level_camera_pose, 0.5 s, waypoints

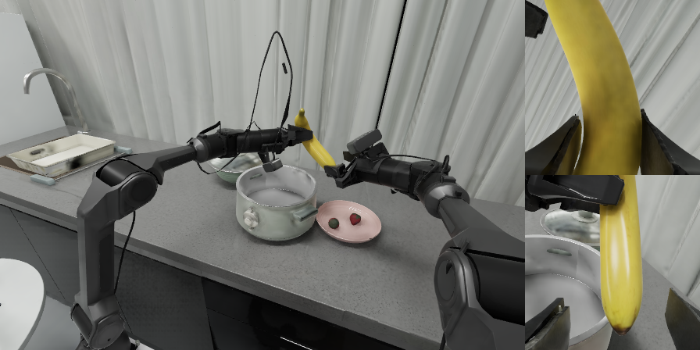R 189 284 565, -51 25 82, 80 -22 56, 63. L 115 249 653, 96 4 29, -27 45 85, 39. Camera 517, 0 49 87, 100 0 0
R547571391449525582580478556063 L529562413596504529473545585039

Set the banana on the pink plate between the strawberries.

R540571404454525585581473552064 L529561413596503529473544585032
